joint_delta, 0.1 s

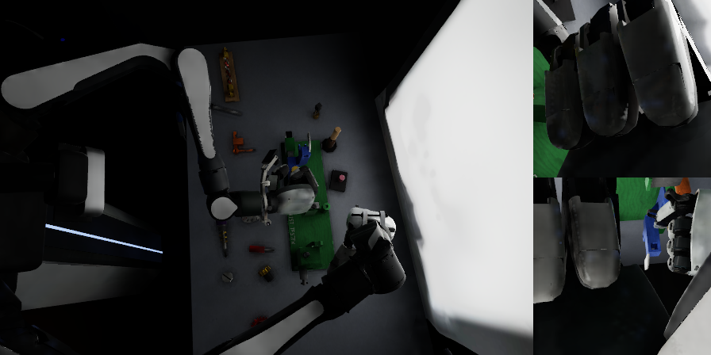R joints -1 -99 118 22 -60 -108, 533 -115 154, -56 -19 -81, -55 -65 53, 90, tips 28 131 69, 31 13 79, 22 72 5, 35 72 -11, 50 70 -24. L joints 31 -99 65 100 77 20, 463 112 96, 17 47 -87, 93 -36 -1, 35, tips 36 -102 73, 37 -41 74, 19 -71 12, 34 -70 -2, 41 -78 -26. Camera 358 -130 866, 3 29 -96, 99 -11 0

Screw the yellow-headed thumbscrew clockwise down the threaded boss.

R500500500500500500505t500500500i500500500 L499497503495504502505t500500500i500500500
